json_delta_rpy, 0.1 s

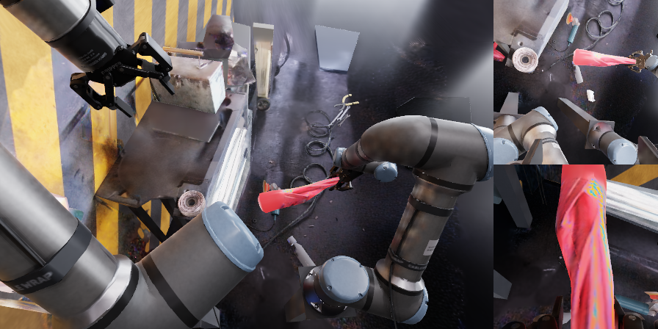R 452 -394 800, -6 59 -81, 99 13 2, 45. L 241 163 1530, 11 -33 -94, 19 -92 34, 87. Camera -126 5 1850, 57 -2 -82, -6 -100 -2

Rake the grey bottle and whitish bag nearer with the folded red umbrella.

{"right": {"position": {"x": 1.3, "y": 13.9, "z": 17.6}, "rotation": {"roll": 1.7, "pitch": 0.1, "yaw": -3.3}, "grip": 0.07}}
